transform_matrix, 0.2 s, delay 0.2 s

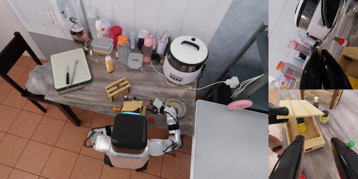R 314 -121 129, 42 75 -51, 87 -48 0, 39. L 283 -45 125, 77 -64 8, -21 -36 -91, 3. Camera -176 -20 1191, 51 1 -86, 6 -100 2
right matrix: 0.246 0.875 0.418 0.314 0.445 -0.485 0.753 -0.121 0.861 0.001 -0.508 0.129; gripper: 0.039
left matrix: -0.606 -0.211 0.767 0.283 -0.679 -0.364 -0.637 -0.045 0.414 -0.907 0.077 0.125; gripper: 0.003

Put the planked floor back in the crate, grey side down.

right matrix: 0.244 0.875 0.418 0.314 0.444 -0.484 0.754 -0.121 0.862 0.001 -0.507 0.129; gripper: 0.040
left matrix: -0.618 -0.216 0.756 0.277 -0.660 -0.380 -0.648 -0.052 0.427 -0.900 0.092 0.125; gripper: 0.000
